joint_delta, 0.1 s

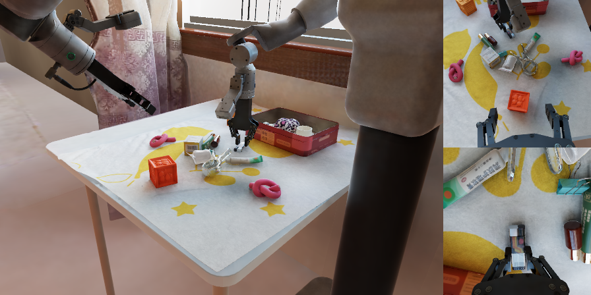R joints 74 8 -111 -66 14 34 55, 412 -4 17, 1 0 -100, 91 42 1, 20. L joints -69 76 85 -78 -42 -9 -78, 383 327 199, 1 -71 -71, -100 -2 1, 72. Camera -225 623 384, 70 -60 -40, -65 -76 0

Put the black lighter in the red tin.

R512506503482503516510490
